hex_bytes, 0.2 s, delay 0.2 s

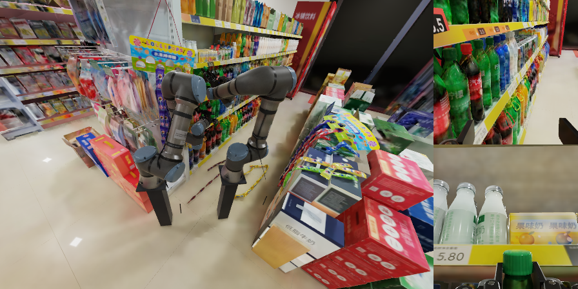R -66 252 1174, -65 -59 48, 59 1 81, 33. L 2 573 1042, 28 21 94, 96 0 -28, 88. Camera 1346, 6 63 77, 100 -9 0

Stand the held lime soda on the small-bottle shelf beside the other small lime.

79D8018568007627FCFFF800800800800800800000
